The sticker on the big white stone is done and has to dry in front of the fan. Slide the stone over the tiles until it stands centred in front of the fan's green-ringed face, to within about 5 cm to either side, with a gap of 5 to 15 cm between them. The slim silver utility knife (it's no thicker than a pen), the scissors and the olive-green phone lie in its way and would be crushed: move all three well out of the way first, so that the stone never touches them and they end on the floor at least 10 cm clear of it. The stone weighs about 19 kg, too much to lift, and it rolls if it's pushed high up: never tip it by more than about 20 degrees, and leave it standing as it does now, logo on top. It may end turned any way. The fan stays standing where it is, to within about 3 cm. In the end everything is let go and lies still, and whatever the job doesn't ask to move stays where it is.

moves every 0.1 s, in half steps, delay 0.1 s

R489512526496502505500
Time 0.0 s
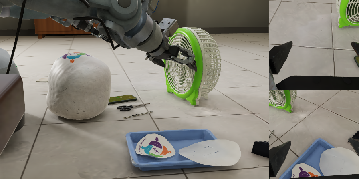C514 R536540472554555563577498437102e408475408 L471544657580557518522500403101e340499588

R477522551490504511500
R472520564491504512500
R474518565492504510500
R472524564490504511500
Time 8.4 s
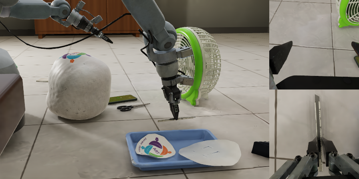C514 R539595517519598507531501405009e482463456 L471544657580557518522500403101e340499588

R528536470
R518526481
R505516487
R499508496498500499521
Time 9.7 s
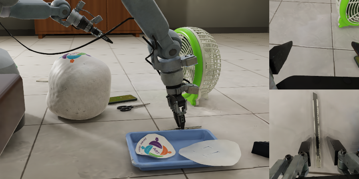C514 R542599511520598505530499405029e483463459 L471544657580557518522500403101e340499588

R459432560501494504529e519462488
R449436571502492507540e520464499
R452440563501492504529
R474464535499496502519
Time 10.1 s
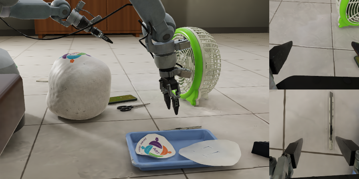C514 R534587521516599505532499405069e486457455 L471544657580557518522500403101e340499588

R491486518502498501507
R501496504
R501496504
R501496503
R501496503
R501498503
hold
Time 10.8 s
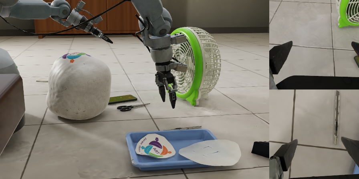C514 R532584523516599505534499406081e486456456 L471544657580557518522500403101e340499588

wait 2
R480502533499498502500e501506520
R423506606497492508500e501522568
R351506689497482514500e495538626
R298496723496476518500e483542653
R300486687494478517500e474536644
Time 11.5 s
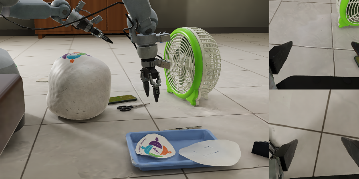C514 R512584549509600503540499409081e486460470 L471544657580557518522500403101e340499588

R360486617496484511500e476520596
R446494542497494503500e488508538
R494502498
R503504492
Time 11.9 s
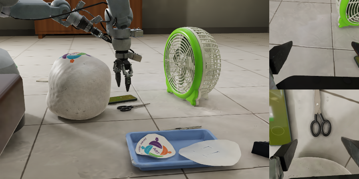C514 R489582570502600502549500413081e482464488 L471544657580557518522500403101e340499588

R499502497
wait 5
R501520498
R501540498
R498552495
